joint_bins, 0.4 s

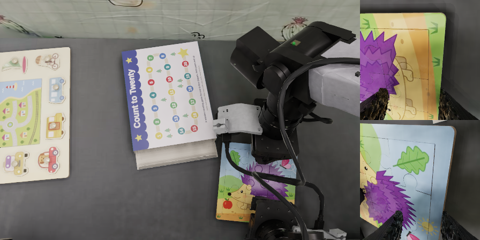R joints 36 103 70 -70 -10 -49, 192 -130 58, -29 1 -96, 95 -10 -29, 38. L joints -88 128 99 -60 -24 10, 83 -120 33, 40 -1 -92, -90 15 -40, 49. Camera 80 24 620, 29 -1 -96, -1 -100 0

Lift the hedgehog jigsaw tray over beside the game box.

152 139 146 124 125 135 99 120 113 101 128 122 101 133
